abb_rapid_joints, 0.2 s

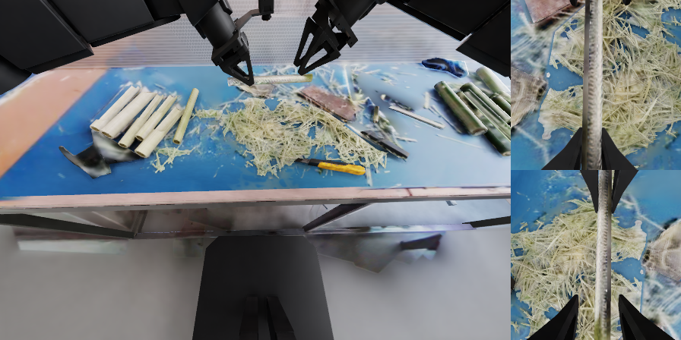R joints -89 33 79 -75 -100 54 72, 592 -79 142, -6 57 -82, 99 11 0, 37. L joints 92 -32 -87 84 94 -33 -64, 589 41 115, 4 -50 -87, -100 -7 0, 17. Torso joints 140. Base. Camera 219 26 305, 50 0 -86, 0 -100 -1
T_ROB_R: MoveAbsJ [-88.6,33.2,78.7,-74.7,-99.8,53.9,71.9], vmax, fine, tool0;
T_ROB_R: g_MoveTo 37.1;
T_ROB_L: MoveAbsJ [92.3,-31.6,-87.5,84.4,93.7,-32.9,-64.5], vmax, fine, tool0;
T_ROB_L: g_MoveTo 16.6;
Set_torso [140.0];
Set_base [0.0,0.0,0.0];

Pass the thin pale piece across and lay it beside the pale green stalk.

T_ROB_R: MoveAbsJ [-89.3,37.8,78.7,-78.9,-100.0,51.3,70.9], vmax, fine, tool0;
T_ROB_R: g_MoveTo 37.8;
T_ROB_L: MoveAbsJ [92.3,-33.2,-87.5,87.4,93.5,-25.7,-64.1], vmax, fine, tool0;
T_ROB_L: g_MoveTo 0.0;
